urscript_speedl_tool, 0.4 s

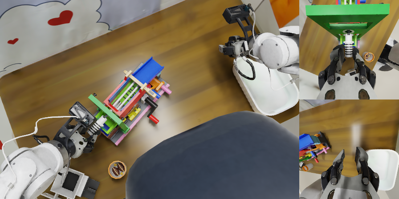R 244 850 361, -36 84 40, 91 22 36, 33. L -171 843 92, 42 77 48, 76 0 -65, 23. Camera 1030, 0 98 21, 100 0 0

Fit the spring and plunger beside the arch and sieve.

speedl(in_tool([0.000, 0.000, 0.000, 0.00, 0.00, 0.00]), a=5) # right
rq_move(185) # right
speedl(in_tool([0.014, 0.000, 0.011, 0.00, 0.00, 0.00]), a=5) # left
rq_move(255) # left
